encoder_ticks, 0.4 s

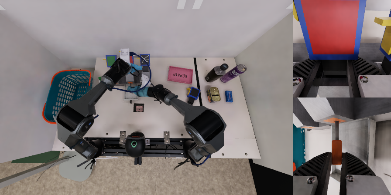R joints 34 113 -65 85 26 -33, 342 83 50, 26 71 -65, 3 -68 -73, 16. L joints -32 117 -97 22 51 -42, 481 94 103, 52 3 -85, 4 -100 -1, 36. Camera 111 -27 698, 28 1 -96, 1 -100 -1
2438,3337,1309,3016,2338,1676,16,1688,3374,939,2295,2629,1573,36

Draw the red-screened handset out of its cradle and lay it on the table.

2448,3329,1322,3020,2343,1677,0,1692,3370,934,2310,2611,1566,0
